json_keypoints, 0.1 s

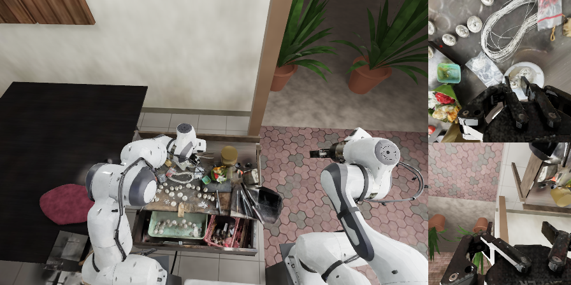R 349 -429 406, 49 1 -87, 0 100 1, 88. L 548 132 48, 1 0 -100, 78 63 0, 27. Camera -85 38 1240, 54 -3 -84, -9 -100 -2
{"right": {"points": [289.9, -430.0, 510.0, 349.0, -482.7, 404.9, 349.5, -374.9, 406.4]}, "left": {"points": [547.6, 132.3, 168.3, 566.4, 146.7, 48.4, 530.1, 117.3, 48.3]}}

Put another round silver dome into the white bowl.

{"left": {"points": [564.8, 132.3, 166.3, 578.2, 143.9, 46.2, 551.0, 119.8, 46.4]}}
